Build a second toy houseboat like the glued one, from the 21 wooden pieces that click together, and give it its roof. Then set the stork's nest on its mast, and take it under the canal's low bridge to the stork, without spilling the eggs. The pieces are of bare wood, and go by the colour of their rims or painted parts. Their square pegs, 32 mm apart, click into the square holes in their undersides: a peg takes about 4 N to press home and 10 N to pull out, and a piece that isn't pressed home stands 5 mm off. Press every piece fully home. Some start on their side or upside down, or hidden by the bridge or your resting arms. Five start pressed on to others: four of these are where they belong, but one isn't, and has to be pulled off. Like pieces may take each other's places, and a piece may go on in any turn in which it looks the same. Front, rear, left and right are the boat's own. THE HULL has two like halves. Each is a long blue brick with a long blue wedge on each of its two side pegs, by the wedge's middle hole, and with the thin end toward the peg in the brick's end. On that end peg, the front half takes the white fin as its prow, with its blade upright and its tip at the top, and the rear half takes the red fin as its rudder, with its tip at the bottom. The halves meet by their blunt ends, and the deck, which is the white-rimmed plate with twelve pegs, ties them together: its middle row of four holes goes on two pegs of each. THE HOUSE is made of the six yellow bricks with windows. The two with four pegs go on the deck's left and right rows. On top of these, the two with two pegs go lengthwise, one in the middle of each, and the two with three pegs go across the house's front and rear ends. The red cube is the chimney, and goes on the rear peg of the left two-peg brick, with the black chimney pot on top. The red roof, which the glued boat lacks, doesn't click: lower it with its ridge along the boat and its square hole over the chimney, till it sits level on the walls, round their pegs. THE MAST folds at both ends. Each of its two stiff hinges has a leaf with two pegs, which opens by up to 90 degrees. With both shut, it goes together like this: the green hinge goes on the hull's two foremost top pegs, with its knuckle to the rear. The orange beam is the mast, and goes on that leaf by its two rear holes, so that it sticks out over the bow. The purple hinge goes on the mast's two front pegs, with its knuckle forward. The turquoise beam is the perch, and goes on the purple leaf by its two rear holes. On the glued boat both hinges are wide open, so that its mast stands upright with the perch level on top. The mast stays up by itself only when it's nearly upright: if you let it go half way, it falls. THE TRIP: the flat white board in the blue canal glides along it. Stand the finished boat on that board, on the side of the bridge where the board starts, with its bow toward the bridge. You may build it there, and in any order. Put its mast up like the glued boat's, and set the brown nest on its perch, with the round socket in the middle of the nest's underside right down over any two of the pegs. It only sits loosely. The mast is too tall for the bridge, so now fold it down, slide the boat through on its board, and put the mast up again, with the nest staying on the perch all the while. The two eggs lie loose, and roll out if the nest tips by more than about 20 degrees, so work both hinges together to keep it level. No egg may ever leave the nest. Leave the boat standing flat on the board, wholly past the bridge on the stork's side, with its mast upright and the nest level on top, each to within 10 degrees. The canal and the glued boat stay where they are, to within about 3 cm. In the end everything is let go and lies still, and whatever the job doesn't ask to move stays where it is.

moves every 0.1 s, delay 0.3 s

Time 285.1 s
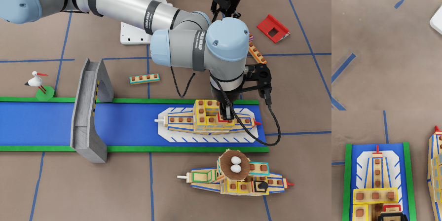C564 R556649320528596499500499400031 L574681447488599494430496572057

L520502515502497495500
L511501508501498497500
L506500504
L503500502
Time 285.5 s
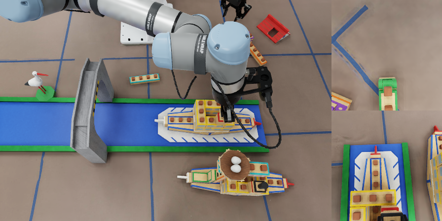C564 R557650319528596499500499400031 L587682458499600499424500565057

hold
hold
hold
hold
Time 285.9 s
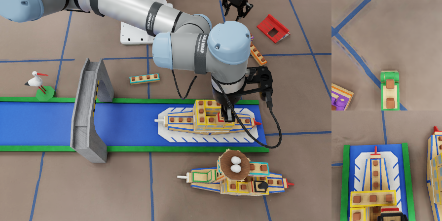C564 R557650319528596499499499400031 L589682460501600500423501564057

hold
R500503499 L498505497
R500506499500500499490 L496510494
R500509499 L491521488
R500511499 L487532483500499500500
R499511499 L487538484
R498512499 L490541487
R498510499 L493535491
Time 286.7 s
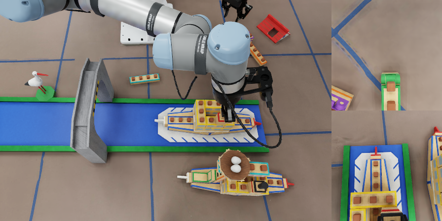C564 R558651319528596498500499400031 L588684459501600500423501564057

R498509499 L495529495
R497507500 L497520497
R498505500 L498512499
R498504500 L498507499
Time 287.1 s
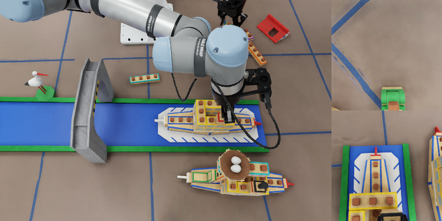C564 R558653319529596498500499400030 L586693455501600500422501563057

R498504499 L499503500
R497504499 L499502500
R497504499
R497503499
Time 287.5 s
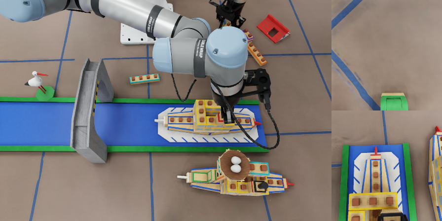C564 R558653319529596498500499400030 L586697455501600500422501563057

R497503499
R497503499
R497503499
R497503499
R497503499
R497503499
R497503499
R497503499500500499490
R496502499
R495502499
R495502499
R494502499
R495502499
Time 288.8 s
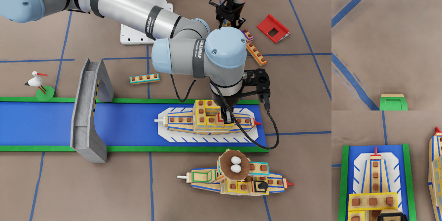C564 R558653319530595498500498400030 L586697455501600500422501563057

R495502499
R496502499
R499503500
R502504500
